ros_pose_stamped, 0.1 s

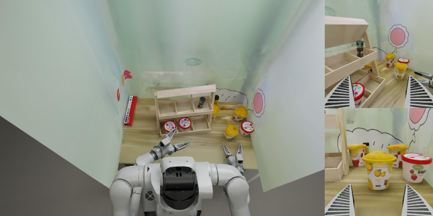R 344 -443 56, 96 -7 -26, -7 -100 0, 110. L 327 -64 269, 61 -75 -26, -78 -63 0, 118. Camera -186 43 1434, 53 2 -85, -1 -100 -3
right_pose: {position: {x: 0.3435, y: -0.4428, z: 0.0559}, orientation: {x: 0.793, y: -0.030, z: 0.608, w: 0.023}}
right_gripper: {position: 0.1101}
left_pose: {position: {x: 0.3270, y: -0.0638, z: 0.2692}, orientation: {x: 0.716, y: -0.343, z: 0.549, w: 0.262}}
left_gripper: {position: 0.1183}

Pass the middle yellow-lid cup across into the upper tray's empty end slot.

right_pose: {position: {x: 0.3457, y: -0.4422, z: 0.0554}, orientation: {x: 0.793, y: -0.031, z: 0.608, w: 0.023}}
right_gripper: {position: 0.1109}
left_pose: {position: {x: 0.3270, y: -0.0639, z: 0.2692}, orientation: {x: 0.716, y: -0.342, z: 0.549, w: 0.262}}
left_gripper: {position: 0.1195}
